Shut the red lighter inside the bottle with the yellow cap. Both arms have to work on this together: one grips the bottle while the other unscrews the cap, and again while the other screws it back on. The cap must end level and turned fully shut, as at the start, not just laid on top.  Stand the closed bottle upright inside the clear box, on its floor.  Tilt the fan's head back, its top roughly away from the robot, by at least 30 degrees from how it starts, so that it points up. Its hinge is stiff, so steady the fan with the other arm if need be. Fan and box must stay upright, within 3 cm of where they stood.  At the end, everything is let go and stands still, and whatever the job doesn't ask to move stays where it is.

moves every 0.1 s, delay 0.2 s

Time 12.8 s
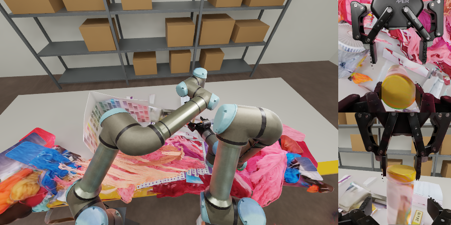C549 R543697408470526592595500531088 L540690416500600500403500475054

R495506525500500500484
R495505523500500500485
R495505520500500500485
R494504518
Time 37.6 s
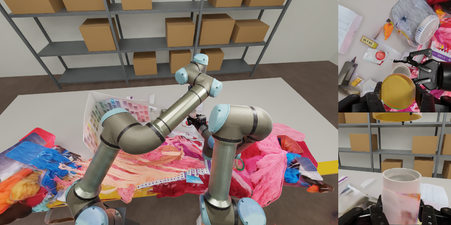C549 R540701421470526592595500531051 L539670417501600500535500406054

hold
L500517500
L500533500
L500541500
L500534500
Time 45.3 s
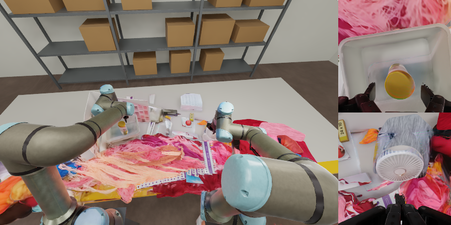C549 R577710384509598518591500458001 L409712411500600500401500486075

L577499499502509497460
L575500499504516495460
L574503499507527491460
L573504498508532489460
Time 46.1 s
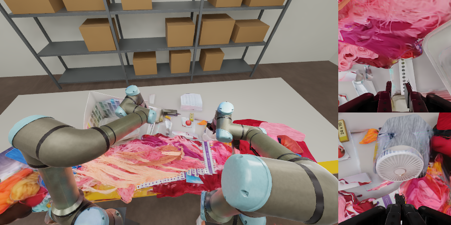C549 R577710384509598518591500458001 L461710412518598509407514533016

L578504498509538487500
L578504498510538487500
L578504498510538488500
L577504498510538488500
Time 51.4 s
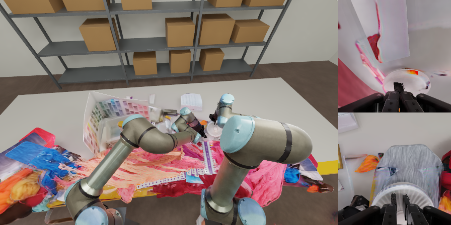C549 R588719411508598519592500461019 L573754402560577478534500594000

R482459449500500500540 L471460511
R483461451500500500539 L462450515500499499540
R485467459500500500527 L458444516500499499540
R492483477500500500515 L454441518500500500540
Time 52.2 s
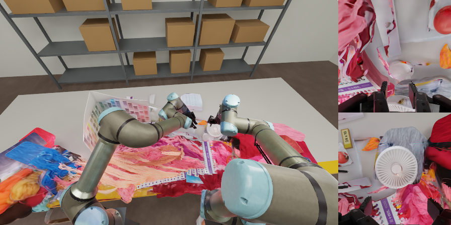C549 R581699387508598519592500461088 L548724411560577478533501594044

L444455520500500500526
L453461518501500500514
L460467515
L479481508
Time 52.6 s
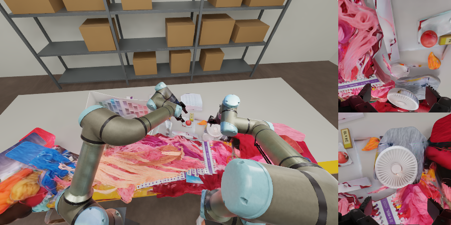C549 R581700387508598519592500461088 L528708418560577478533501594087

L491490504
L501497500
L501498500
hold
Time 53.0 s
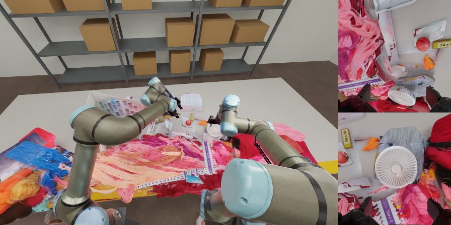C549 R581700387508598519592500461088 L520702421560577478534500594088

hold
hold
hold
hold
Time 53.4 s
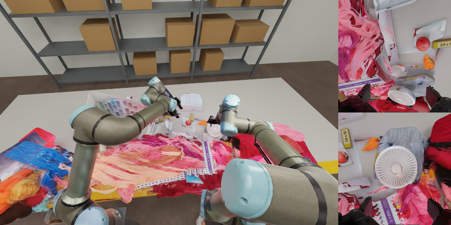C549 R581700387508598519592500461088 L520702421560577478534500594088

hold
hold
hold
hold
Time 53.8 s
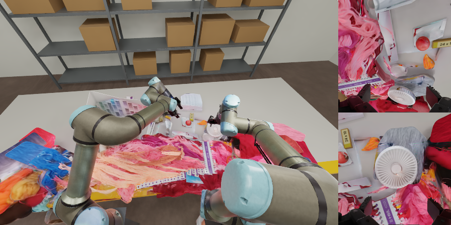C549 R581700387508598519592500461088 L520701421560577479534500594088

hold
hold
hold
hold
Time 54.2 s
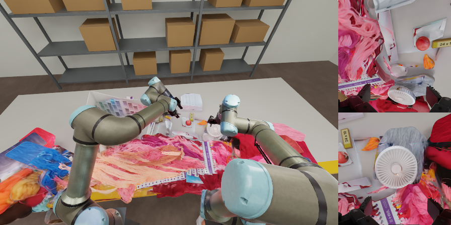C549 R581700387508598519592500461088 L520701421560577479534500594088

done
